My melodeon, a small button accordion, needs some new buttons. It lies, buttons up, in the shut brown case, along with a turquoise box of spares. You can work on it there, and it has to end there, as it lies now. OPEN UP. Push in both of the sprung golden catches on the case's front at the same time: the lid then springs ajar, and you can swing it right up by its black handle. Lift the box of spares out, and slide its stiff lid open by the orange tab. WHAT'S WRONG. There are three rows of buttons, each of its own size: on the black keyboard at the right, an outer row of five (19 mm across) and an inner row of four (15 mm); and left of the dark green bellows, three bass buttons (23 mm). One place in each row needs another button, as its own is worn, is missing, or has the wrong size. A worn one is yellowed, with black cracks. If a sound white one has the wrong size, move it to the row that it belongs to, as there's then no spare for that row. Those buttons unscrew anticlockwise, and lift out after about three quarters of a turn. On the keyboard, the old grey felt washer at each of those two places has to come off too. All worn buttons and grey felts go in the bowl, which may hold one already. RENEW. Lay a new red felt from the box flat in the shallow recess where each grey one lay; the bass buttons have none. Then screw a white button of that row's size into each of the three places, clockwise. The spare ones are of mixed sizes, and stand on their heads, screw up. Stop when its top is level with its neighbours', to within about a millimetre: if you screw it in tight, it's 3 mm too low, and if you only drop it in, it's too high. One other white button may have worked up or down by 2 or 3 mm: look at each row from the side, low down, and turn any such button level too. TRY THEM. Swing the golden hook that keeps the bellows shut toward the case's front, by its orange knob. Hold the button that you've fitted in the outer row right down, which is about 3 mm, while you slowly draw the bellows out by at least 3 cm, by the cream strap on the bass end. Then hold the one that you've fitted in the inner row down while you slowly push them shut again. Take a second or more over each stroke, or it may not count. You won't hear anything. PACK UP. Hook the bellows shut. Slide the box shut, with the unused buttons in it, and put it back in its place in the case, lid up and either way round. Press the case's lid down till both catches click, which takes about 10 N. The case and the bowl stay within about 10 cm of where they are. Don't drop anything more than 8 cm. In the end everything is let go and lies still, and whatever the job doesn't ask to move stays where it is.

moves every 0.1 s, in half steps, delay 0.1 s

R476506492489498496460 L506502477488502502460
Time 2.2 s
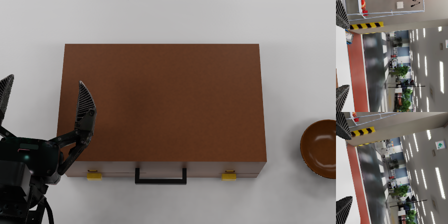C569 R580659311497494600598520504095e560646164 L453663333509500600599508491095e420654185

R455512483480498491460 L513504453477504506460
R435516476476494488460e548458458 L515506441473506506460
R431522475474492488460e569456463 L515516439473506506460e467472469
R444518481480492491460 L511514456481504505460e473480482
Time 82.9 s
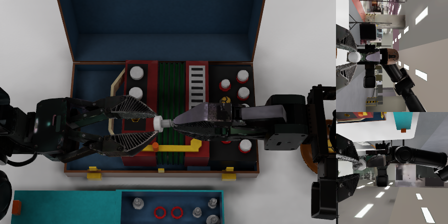C569 R497660308400500501500400500022e605613257 L494662308598480499499500400022e416656227

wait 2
R514500500
R530500499
R539502502
R538504500
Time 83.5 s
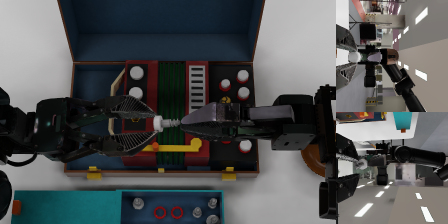C569 R502659308400499501501400500022e607611256 L494662308598480499499500400022e415655226

R546508499492504487507 L498502502499500516490
R556514497486506474507 L497504507497500531490
R560512494483508470506 L493502505498502539490
R558514493483510470500 L495504505496502539490
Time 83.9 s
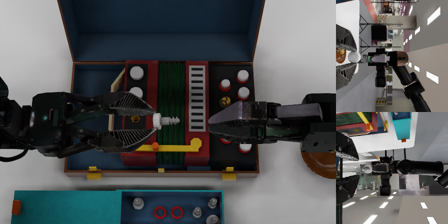C569 R511661308401512504489401507028e611608253 L493663309600494499499497400022e410653227

R557518491483510470500 L493502507498500537490
R557518491481512473500 L495502507498500537490
R558520493483514472500 L495504507498500539490
R557522491483514472500 L493502507498502539490
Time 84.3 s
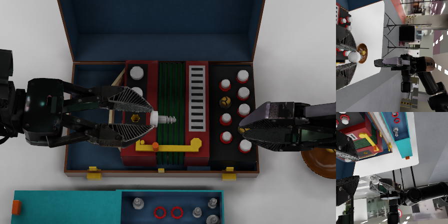C569 R523665307406533510470407522029e618601245 L492664310598521499501493400022e400647230

R556522493485516472500 L493502509498500539490
R556524493485518472500e524486450 L494502511500500538490
R543520493489516480500e519492456 L493502509500500536490
R533516493492514485500 L494504511500498536490
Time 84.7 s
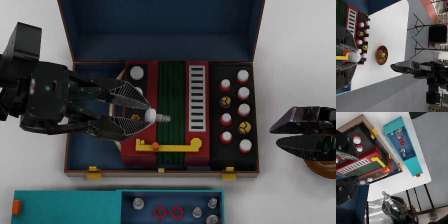C569 R534670306416552516456418536029e623597236 L490666312588547499503491400022e395640238

R525516494492510487500 L492504513500498538490
R521514495494508489500 L492504513498498539490
R522518497494510487500 L492502513498498539490
R523522494494512487500 L496502513500498536490
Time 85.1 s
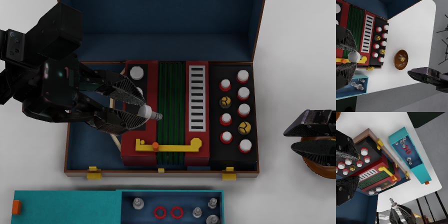C569 R541674306424562521451425545029e625595231 L487668314570572499509489401022e396632250

R517518493494510489500 L496504513500500536490
R513516494494508491500 L494506513500500538490
R509512494497504494500 L493508517500498538490
R509510494497504496500 L490510516500496538490
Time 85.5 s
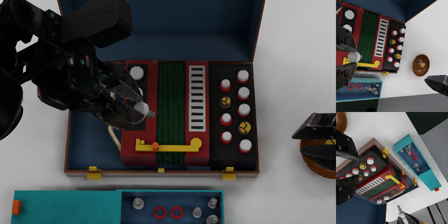C569 R543676306430567523449429549029e627594228 L486670316548588499513491401022e402623264

R505508495472526504500 L488512516500496538490
R501506494448550516500 L489512518500498538490
R501508492442556519500 L487516520502496540490
R502510489442554517500 L485520521502496540490
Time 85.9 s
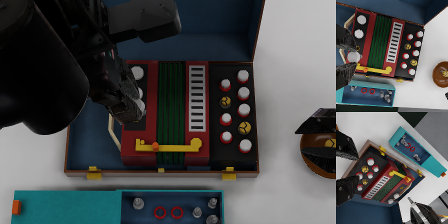C569 R544676306430567525475445580029e627593226 L484673319523597499518494402022e412612276

R498506490448548516500 L487528518501496534490
R498504490459536513500 L485530519504494528490
R499502494469528509500 L485522521506492523490e547428529
R500500498477522508500 L487516518505494519490e546454519
